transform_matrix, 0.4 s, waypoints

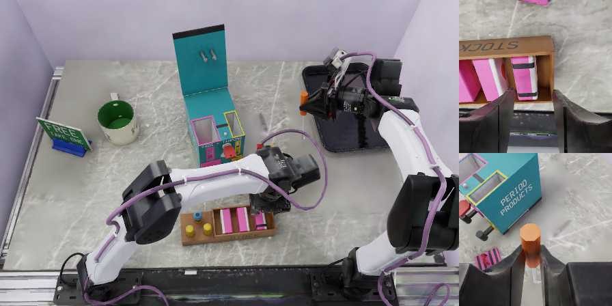R 392 -197 238, 45 83 -34, 86 -50 -8, 17. L 174 -98 87, 27 -2 -96, 9 -100 4, 40. Camera -174 22 975, 50 -3 -87, -2 -100 3
right matrix: 0.238 0.861 0.450 0.392 0.257 -0.502 0.826 -0.197 0.937 -0.081 -0.341 0.238; gripper: 0.017
left matrix: 0.960 0.085 0.267 0.174 0.094 -0.995 -0.020 -0.098 0.264 0.044 -0.964 0.087; gripper: 0.040

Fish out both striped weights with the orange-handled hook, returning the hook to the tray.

right matrix: 0.591 0.331 0.735 0.468 0.158 -0.942 0.296 -0.303 0.791 -0.059 -0.609 0.216; gripper: 0.001
left matrix: 0.962 0.091 0.258 0.169 0.091 -0.996 0.012 -0.090 0.258 0.012 -0.966 0.088
